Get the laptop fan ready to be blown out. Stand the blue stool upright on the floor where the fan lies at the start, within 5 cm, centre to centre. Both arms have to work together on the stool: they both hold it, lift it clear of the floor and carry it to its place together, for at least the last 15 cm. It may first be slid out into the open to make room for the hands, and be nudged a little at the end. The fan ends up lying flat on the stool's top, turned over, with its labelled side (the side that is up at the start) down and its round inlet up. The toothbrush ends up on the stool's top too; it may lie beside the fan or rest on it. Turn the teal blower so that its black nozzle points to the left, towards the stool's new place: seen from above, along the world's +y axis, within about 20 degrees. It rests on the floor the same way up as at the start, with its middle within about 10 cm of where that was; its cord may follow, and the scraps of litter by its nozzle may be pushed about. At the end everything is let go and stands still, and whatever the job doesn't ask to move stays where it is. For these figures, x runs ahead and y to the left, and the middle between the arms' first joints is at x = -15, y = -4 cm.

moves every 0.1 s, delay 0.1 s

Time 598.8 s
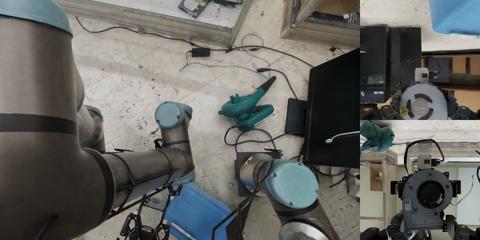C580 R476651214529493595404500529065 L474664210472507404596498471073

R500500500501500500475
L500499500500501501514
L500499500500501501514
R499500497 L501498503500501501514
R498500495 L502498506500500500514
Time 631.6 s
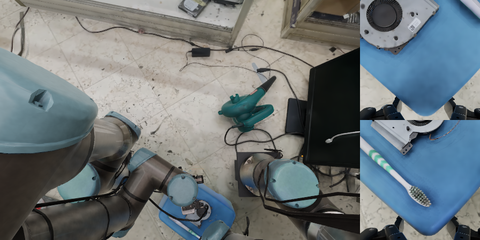C580 R522702163499599512599500515068 L498703225500600495401499485068

R492500525502502501500 L502498517499502499500
R492500527 L501498519
R492500528 L501498520498502499500
R491499529501502500500 L501497521498503499500
R492499525 L501497517498502499500
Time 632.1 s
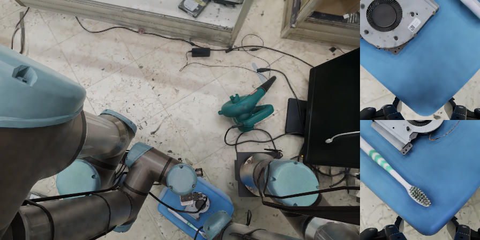C580 R520702169499599513599500513068 L497703231500600495401499487068

R492499525 L501497517
R492499525501502500500 L500497517499502499500
R491500526 L500498518
R490500529 L499498520499502499500
R490500529501502501500 L499498521
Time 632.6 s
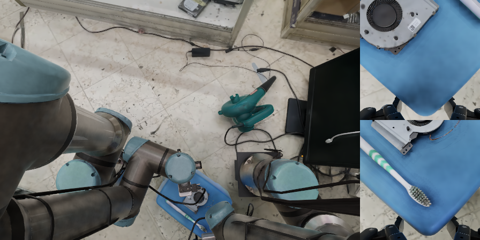C580 R518702175499599513599499511068 L496703238500600495401499489068

R492499526 L500498517
R491499526 L499498518499502499500
R491499527 L499498518
R490499527501502501500 L499498519
R490499528 L498498520
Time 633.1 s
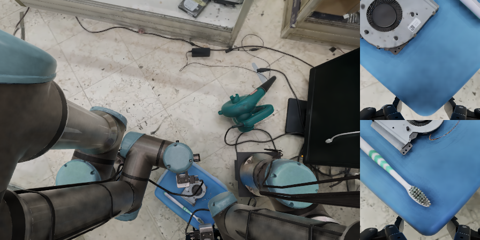C580 R516702181499599513600500510068 L495703244500600495400499490068

R490499529 L498498521499502499500
R491499526 L499498517
R491499526 L499498517
R491499526 L498498517
R491499527502501500500 L498497518
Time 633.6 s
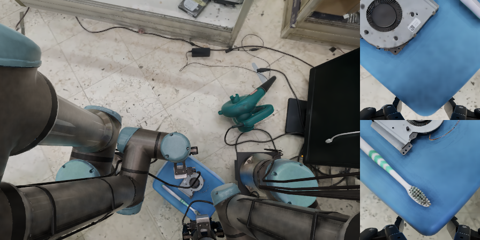C580 R514702187499599512600500508068 L494703250500600495400499491068

R490499529 L497498520498501499500
R490499530 L497498520
R491499526 L498498517
R491499526 L497498517
R491499526 L497498517
